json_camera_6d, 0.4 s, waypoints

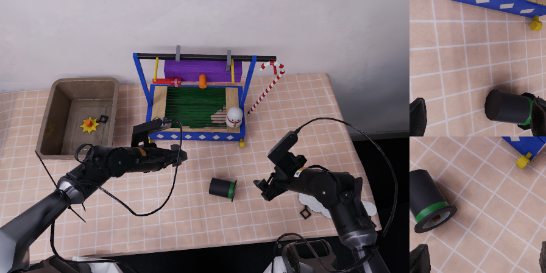R 169 97 705, -33 3 94, 72 -64 27, 73. L -91 60 732, 47 6 88, 86 -23 -45, 74. Camera 856, 2 -43 -90
{"right": {"position": [0.169, 0.097, 0.705], "rotation": [-0.607, -0.772, -0.189, 0.723, -0.635, 0.273], "gripper": 0.073}, "left": {"position": [-0.091, 0.060, 0.732], "rotation": [-0.176, -0.971, 0.160, 0.864, -0.231, -0.448], "gripper": 0.074}}

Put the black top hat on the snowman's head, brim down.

{"right": {"position": [0.169, 0.097, 0.704], "rotation": [-0.608, -0.771, -0.189, 0.722, -0.636, 0.272], "gripper": 0.074}, "left": {"position": [-0.055, 0.085, 0.756], "rotation": [-0.470, -0.745, 0.474, 0.739, -0.625, -0.250], "gripper": 0.074}}
